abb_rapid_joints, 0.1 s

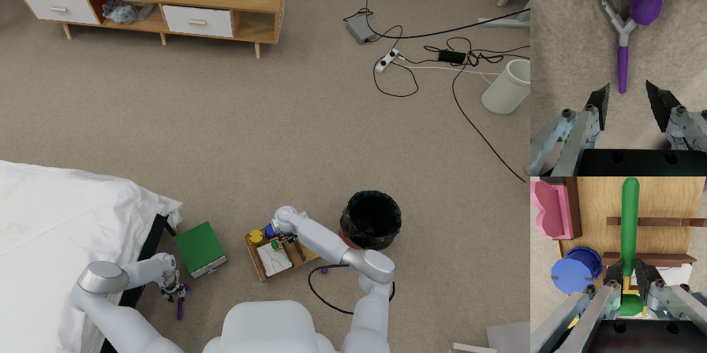R joints -4 66 -46 73 150 26 77, 509 -99 175, 6 -5 -100, -93 -36 -4, 16. L joints -19 -41 112 -76 -134 40 -16, 274 400 73, -30 -1 -95, 5 -100 -1, 43. Camera 46 -5 1562, 50 0 -87, -3 -100 -1
T_ROB_R: MoveAbsJ [-4.3,66.2,-45.7,72.8,149.6,26.1,76.7], vmax, fine, tool0;
T_ROB_R: g_MoveTo 16.0;
T_ROB_L: MoveAbsJ [-18.9,-41.2,112.0,-76.0,-133.8,40.0,-16.3], vmax, fine, tool0;
T_ROB_L: g_MoveTo 43.2;

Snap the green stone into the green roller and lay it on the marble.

T_ROB_R: g_MoveTo 0.0;
T_ROB_L: MoveAbsJ [-18.9,-41.1,112.2,-75.8,-133.8,40.0,-16.3], vmax, fine, tool0;
T_ROB_L: g_MoveTo 44.0;
